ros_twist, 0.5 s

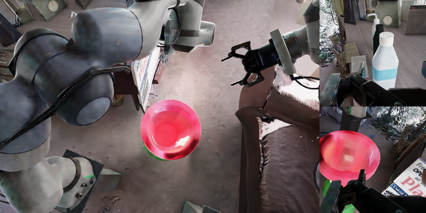R 529 -120 487, -47 74 -48, 66 66 36, 88. L 635 295 454, 6 95 -30, 100 -7 0, 88. Camera 124 -16 1041, 34 13 -93, 35 -94 0

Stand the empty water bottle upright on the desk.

right_twist: {linear: {x: 0.001, y: 0.001, z: 0.000}, angular: {x: 0.00, y: 0.00, z: 0.00}}
right_gripper: {position: 0.088}
left_twist: {linear: {x: 0.001, y: -0.001, z: 0.000}, angular: {x: 0.00, y: 0.00, z: 0.00}}
left_gripper: {position: 0.088}
